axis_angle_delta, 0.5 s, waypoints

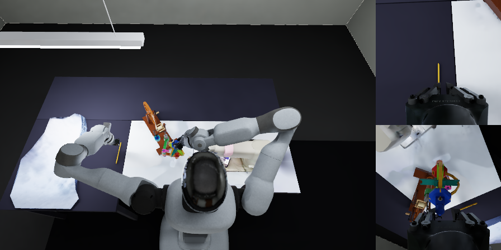R 332 122 349, 32 44 -84, -82 57 -1, 34. L 438 548 79, 21 -2 -98, -5 -100 1, 12. Camera -170 42 1427, 50 1 -87, 1 -100 0

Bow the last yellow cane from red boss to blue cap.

right rotation: -0.43 -0.87 0.25 0.1; gripper: 3.5
left position: 0.1 1.0 -1.9; rotation: 0.39 0.83 0.40 2.0; gripper: 1.3
